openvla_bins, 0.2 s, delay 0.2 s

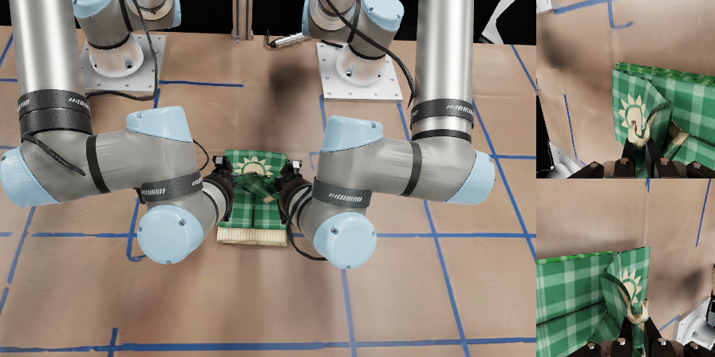R -76 4 751, 16 -22 96, 0 -98 -22, 12. L 25 10 760, -25 -23 94, -10 97 21, 12. Camera 810, 7 -50 -86

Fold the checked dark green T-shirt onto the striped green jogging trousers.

127 137 132 133 129 128 0 128 137 132 132 128 129 0
